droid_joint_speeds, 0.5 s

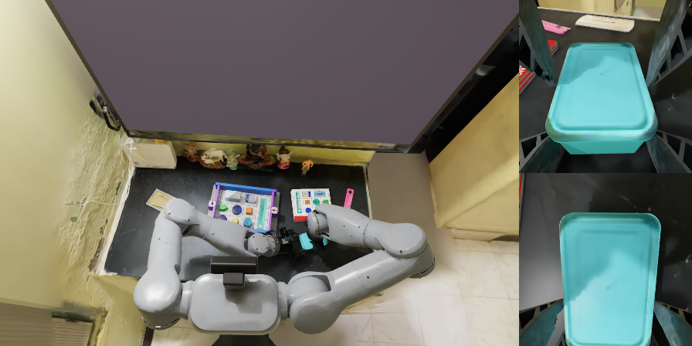R joints 49 -32 -83 -125 -156 -23 -40, 274 -280 52, 0 0 -100, -96 -27 0, 67. L joints 21 -82 32 -98 -76 1 26, 265 -249 17, 23 -82 -53, -96 -27 -1, 60. Camera -88 -43 1285, 48 -2 -88, 1 -100 2

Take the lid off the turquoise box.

[0.25, 0.01, -0.09, -0.06, 0.02, 0.02, -0.13, 0.31, 0.00, 0.00, 0.00, 0.00, 0.00, 0.00, 0.00, 0.43]
